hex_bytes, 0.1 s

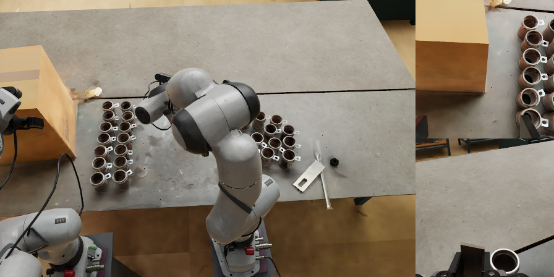R -113 985 900, 34 47 82, 92 0 -39, 22. L -606 810 557, -6 89 46, 99 -1 15, 88. Camera 1193, 0 84 54, 100 0 0

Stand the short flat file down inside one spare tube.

7DF80080D800800800FEF800800800800800800000
